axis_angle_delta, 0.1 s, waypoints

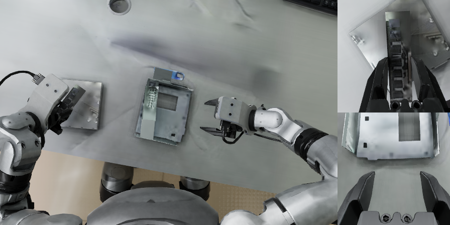R 223 -142 63, 15 73 -67, 97 -22 -2, 59. L 247 211 55, 40 -28 -87, -57 -82 0, 30. Camera 151 3 718, 12 -8 -99, -1 -100 7

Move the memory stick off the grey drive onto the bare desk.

right position: 0.0 -0.1 0.0; rotation: -0.80 -0.56 0.21 0.4; gripper: 6.0
left position: 0.8 3.4 -0.7; rotation: -0.51 -0.31 -0.81 0.6; gripper: 1.8
